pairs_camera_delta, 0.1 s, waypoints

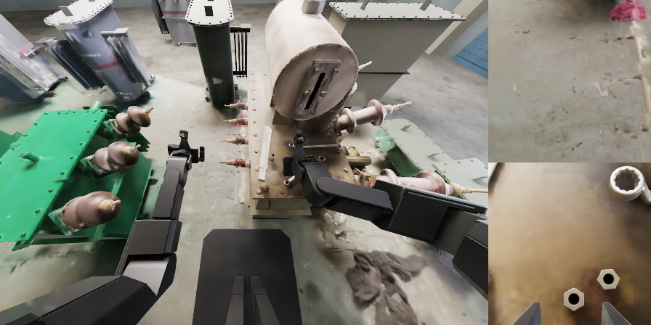R 179 -5 548, -6 -19 98, 100 -6 4, 32. L -253 -67 643, -12 -44 89, 99 6 16, 99. Base. Camera 497, 1 -51 -86

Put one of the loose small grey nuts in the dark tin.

R: position x=+0 y=-3 z=+6 rotation rx=+0.5 ry=+0.2 rz=-0.2 grip=+1 | base forward=+0 left=+0 turn_left=-0.1
